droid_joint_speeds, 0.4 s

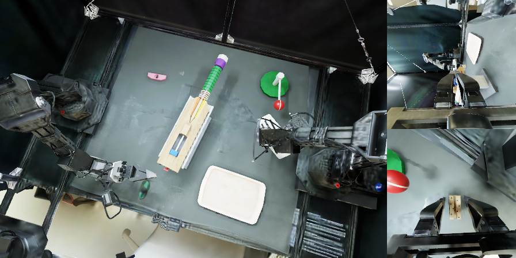R joints -2 4 48 -21 64 155, 76 -287 32, 32 -41 -85, -79 -61 0, 46. L joints -54 21 51 120 80 -75, -182 97 142, 7 -100 0, -1 0 -100, 0. Camera -204 -40 936, 24 7 -97, 26 -97 0

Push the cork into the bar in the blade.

[0.00, 0.00, 0.00, 0.00, 0.00, 0.00, 1.00, 0.00, 0.00, 0.00, 0.00, 0.00, 0.00, 1.00]
